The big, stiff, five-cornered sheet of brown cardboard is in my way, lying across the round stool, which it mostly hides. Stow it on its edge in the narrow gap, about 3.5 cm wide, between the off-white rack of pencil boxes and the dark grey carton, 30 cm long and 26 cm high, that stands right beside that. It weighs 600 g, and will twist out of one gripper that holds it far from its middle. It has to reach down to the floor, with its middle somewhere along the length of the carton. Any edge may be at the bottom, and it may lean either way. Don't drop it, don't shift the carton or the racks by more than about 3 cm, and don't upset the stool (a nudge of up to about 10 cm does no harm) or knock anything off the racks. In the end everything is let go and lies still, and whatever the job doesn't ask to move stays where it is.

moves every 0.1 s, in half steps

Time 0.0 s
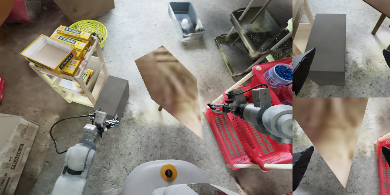C564 R599657322487583555598501521092e687587239 L464691320517555582597504478093e439651169

L520514504501496490500
L543526510504492480500
L572546515505488465495e521534508
L587554522506484455495e531544511
L590562521506484453491
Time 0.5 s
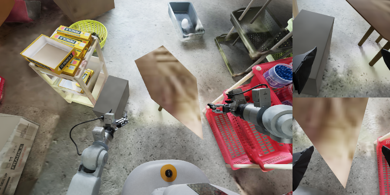C564 R599657322487583555598501521092e687587239 L479699324522545586597478487088e446659170

L589560524505482451493
L583558526505482451491
L579554529507482451494
L575550531507482451492
L571550531505484451494
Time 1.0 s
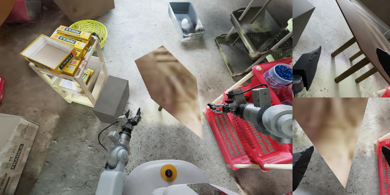C564 R599657322487583555598501521092e687587239 L500711332524528593578438499077e469677173

L566546534505484451492
L560546534505482451494
L558542535505482451491e554530539
L554540537506482453494e538526544
L550536539506484455492
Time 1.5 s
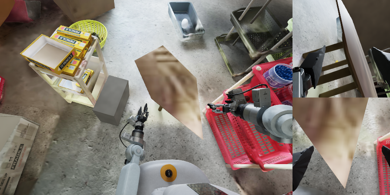C564 R599657322487583555598501521092e687587239 L514719342517512598543410503066e487686182

L548534540506484453494
L538530541505482451491e549520553
L536528541505482451494e538518559
L532522535504488463492
L525518528503492474494
